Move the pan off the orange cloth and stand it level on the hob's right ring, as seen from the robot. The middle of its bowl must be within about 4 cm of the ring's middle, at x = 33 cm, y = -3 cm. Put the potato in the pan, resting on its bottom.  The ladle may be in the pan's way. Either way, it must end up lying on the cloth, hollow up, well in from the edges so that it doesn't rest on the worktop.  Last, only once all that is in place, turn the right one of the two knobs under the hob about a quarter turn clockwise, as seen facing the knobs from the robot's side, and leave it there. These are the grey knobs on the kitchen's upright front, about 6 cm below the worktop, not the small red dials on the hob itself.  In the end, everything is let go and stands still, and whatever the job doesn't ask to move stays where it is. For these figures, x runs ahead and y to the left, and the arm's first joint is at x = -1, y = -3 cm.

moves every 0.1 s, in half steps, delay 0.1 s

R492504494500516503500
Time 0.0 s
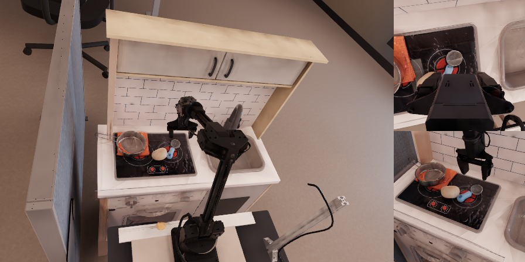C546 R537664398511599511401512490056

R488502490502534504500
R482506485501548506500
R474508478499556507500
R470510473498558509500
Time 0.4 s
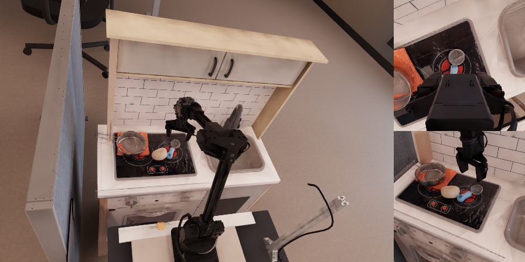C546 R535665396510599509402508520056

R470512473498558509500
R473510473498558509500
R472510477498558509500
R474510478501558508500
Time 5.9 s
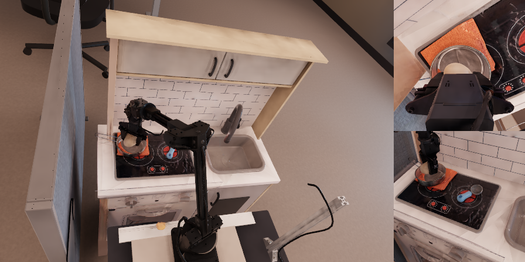C546 R497677391500600501404500529043

R498530499500498500514
R500518497499498502512
R501510498499500502510
R501510498
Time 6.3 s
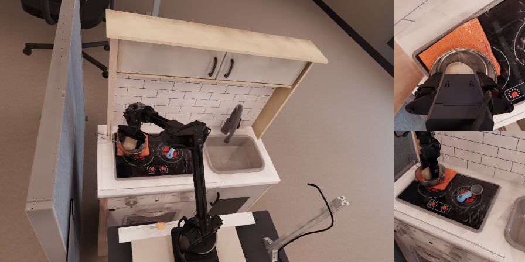C546 R497680392500600502404499529053

R503510500
R503508500
R501508498
R501506498
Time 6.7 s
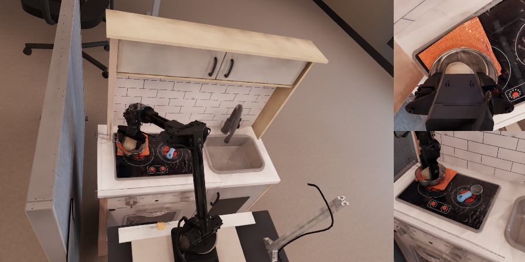C546 R497681392499600501404499529053

hold
hold
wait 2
R500474500
R500446500
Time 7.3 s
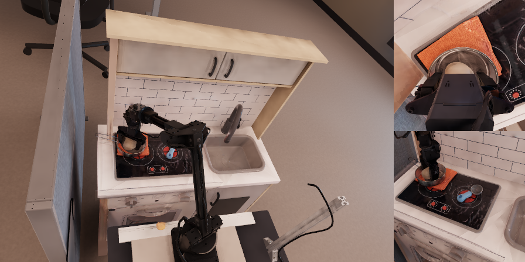C546 R497681391500600501404499529053

R509432502
R513424506
R549452504503502500492
R579476505503502500492
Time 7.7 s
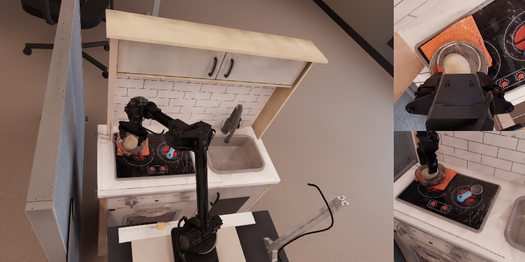C546 R498672390500600500404500527052

R619492507501508498485
R638496513503510500489
R636496511502510501493
R628500512503510500500
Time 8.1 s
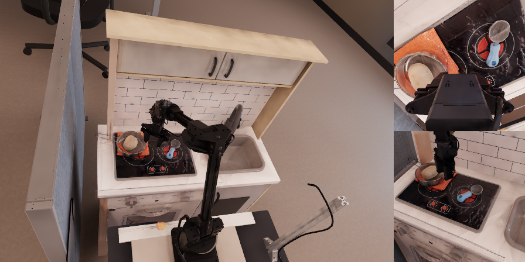C546 R518672390500600499404500527036

R589514509503508500500
R553524505503508500500
R524518502
R512504502
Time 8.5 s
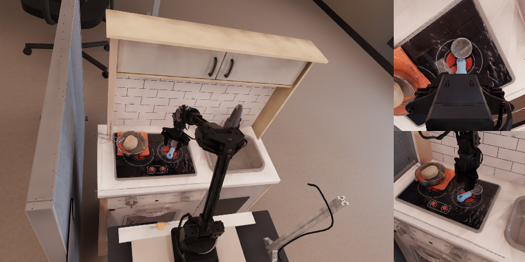C546 R533674392499600501405499531035

R504502501
R506500502
R506500502
R504500501
R506500502
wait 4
R503516500
R501534498
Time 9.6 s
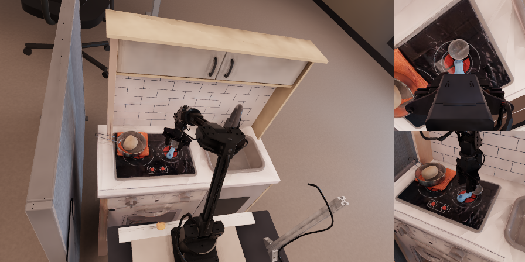C546 R533675393499600502405498532035

R501542496
R501540496
R501534496
R501530496
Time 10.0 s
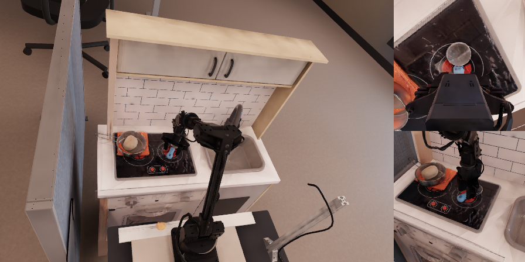C546 R533682392499600502405499532035

R503518497498500499465
R500508497498500499465
R500500500500502500479
R500500500500502500481
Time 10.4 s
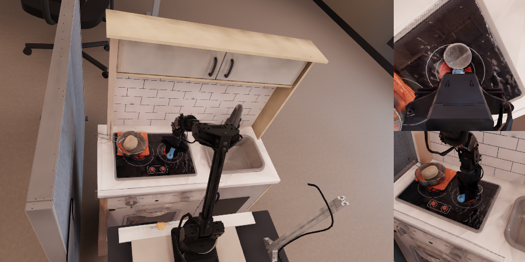C546 R533685392500600501405499532020

R500500500500502500481
R498500499500500500481
R501486498
R500472500
R500464500
R500462500
R499472502
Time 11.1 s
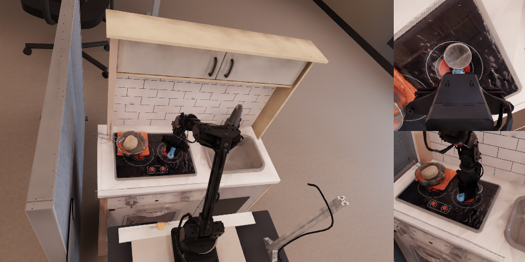C546 R534683391500600500405500532020

R499484502
R500490503
R499492502
R499492502
R499492502
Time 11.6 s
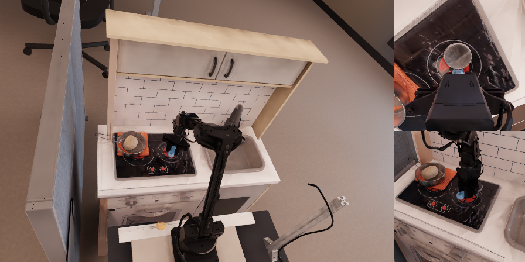C546 R534681391500600500405500532020

R500494503
hold
R499496502
hold
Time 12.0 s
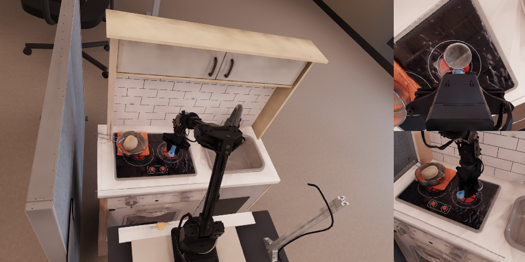C546 R534680391500600500405500532020

hold
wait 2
R484500484
R470502467
R443502443
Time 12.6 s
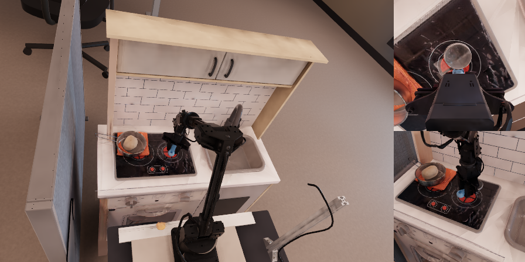C546 R533679390500600500406500533020

R419506425
R405502417502494501490
R407502415502494501490
R425512430502492501490
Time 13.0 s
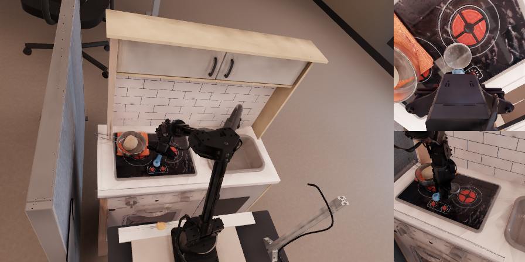C546 R520680377501600499407501536020

R442520447502492501490
R469530469
R486536486
R496526492497498500514
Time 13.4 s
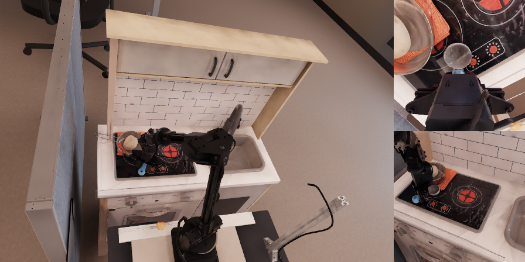C546 R511682370499600502405499533020

R498516490496500499513
R497508495499500502511
R498508496
R498508493
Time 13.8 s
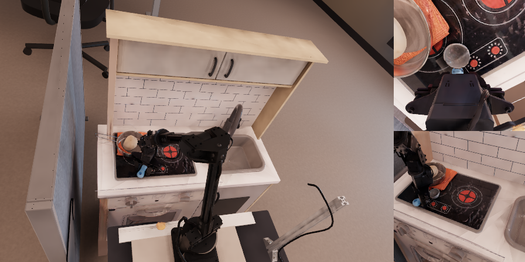C546 R511684369500600502405499532031

R498508493
R498506496
R498504496
hold
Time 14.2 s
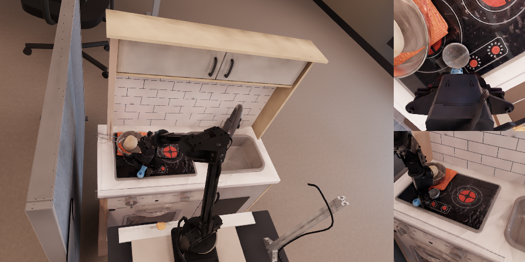C546 R511685369500600501405499533031

hold
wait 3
R500476500
R500454500
R499432507
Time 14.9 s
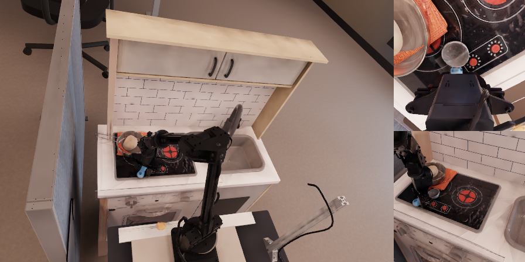C546 R512684368501600500405501533031

R497420516
R496438546504486501494
R500464572504474501494
R502482595502468501492
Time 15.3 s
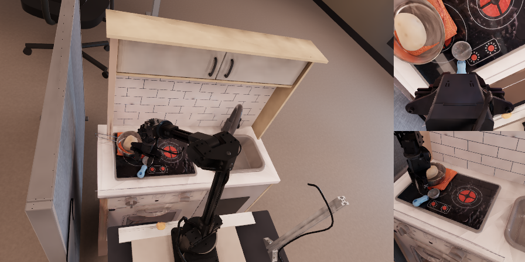C546 R509671373499600501403499524028

R513496604497466497495
R512510583498480496500
R512522554498490499500
R512516526
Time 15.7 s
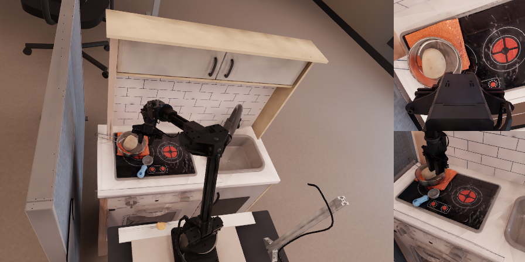C546 R509671389499600502400499503022

R510504510
R507498504
R509496505
R506496505
R506498505
R506496502
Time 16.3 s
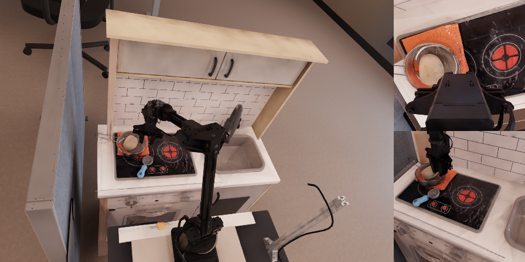C546 R509673391499600501400499501022

R504498501
hold
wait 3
R501522498
R500544497
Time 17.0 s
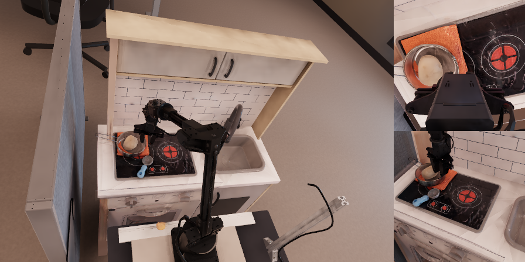C546 R510673391499600501400499502022

R500552497
R501550496
R500532497498502499478
R501514498500502500478
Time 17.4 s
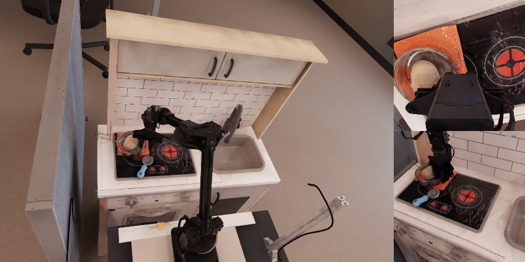C546 R510680392499600501400499502016

R500506500503500500490
R500504500503502500495
R498504499502502501495
R498504499502504501495
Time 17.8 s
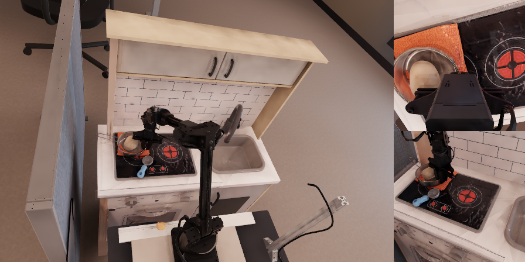C546 R510681391499600500400499499006

R498476499
R500444500
R500434500
R497424503
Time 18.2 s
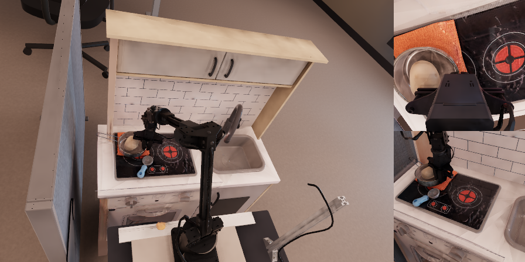C546 R510678390501600498400501502006

R496448505
R497474503
R497488503
R499488502
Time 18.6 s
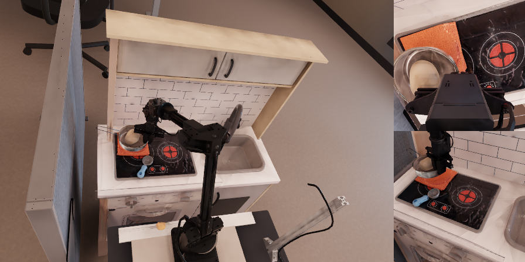C546 R510671390500600499400500502006

R497488503
R497488503
R497490500
R499494502
R499496502
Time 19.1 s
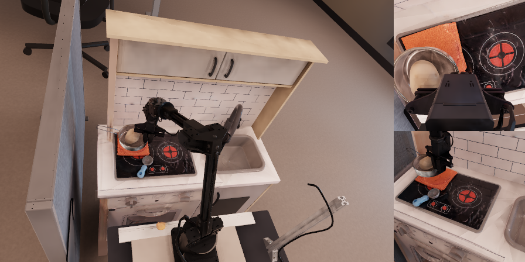C546 R510670391500600499400500501006

hold
hold
R508500506500480500495
R518500512500462500495
R530502520500448500495
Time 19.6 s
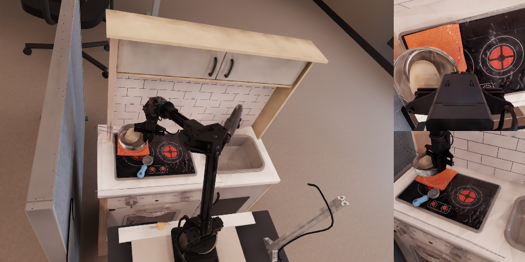C546 R510670392499600500400499492006

R542506522498440499495
R545506524497436497495
R546508525497436497495
R546508525497436497495
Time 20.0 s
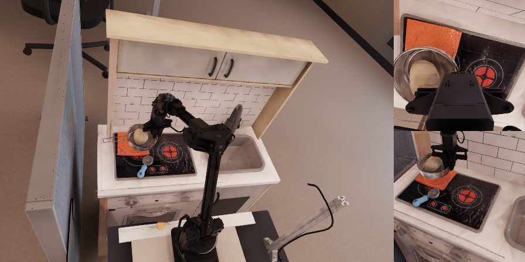C546 R516668397497600502415499448006

R546514523497436497495
R546512523497438497495
R545512524497436497495
R543512523494436498495
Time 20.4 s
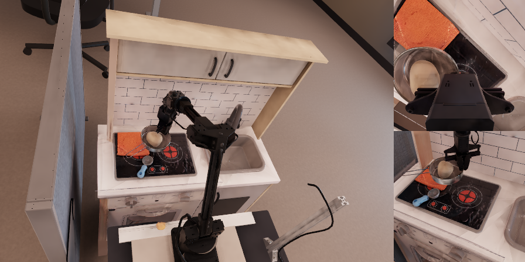C546 R522668403497600502450500414006

R542516519494436498495
R537524515496446499495
R534534512496456499495
R522558508497476497495
